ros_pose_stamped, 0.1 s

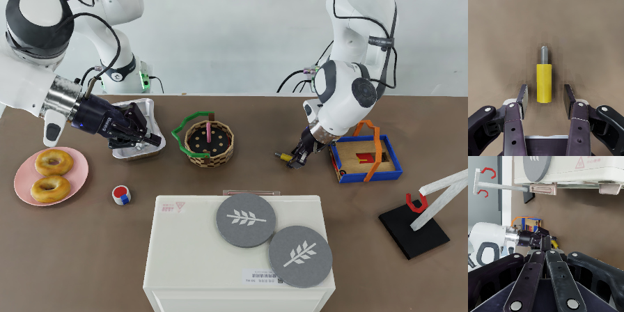R 568 -180 279, 6 85 -52, 8 -53 -85, 0. L 415 179 3, -15 -30 -94, -91 42 0, 46. Camera 1059 -40 887, -59 4 -80, 2 100 3
right_pose: {position: {x: 0.5677, y: -0.1803, z: 0.2789}, orientation: {x: -0.873, y: -0.023, z: -0.045, w: 0.486}}
right_gripper: {position: 0.0000}
left_pose: {position: {x: 0.4153, y: 0.1786, z: 0.0032}, orientation: {x: 0.529, y: -0.832, z: 0.089, w: 0.144}}
left_gripper: {position: 0.0460}

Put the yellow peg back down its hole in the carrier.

right_pose: {position: {x: 0.5662, y: -0.1801, z: 0.2792}, orientation: {x: -0.872, y: -0.023, z: -0.046, w: 0.487}}
right_gripper: {position: 0.0002}
left_pose: {position: {x: 0.4165, y: 0.1757, z: 0.0059}, orientation: {x: 0.527, y: -0.832, z: 0.092, w: 0.145}}
left_gripper: {position: 0.0413}
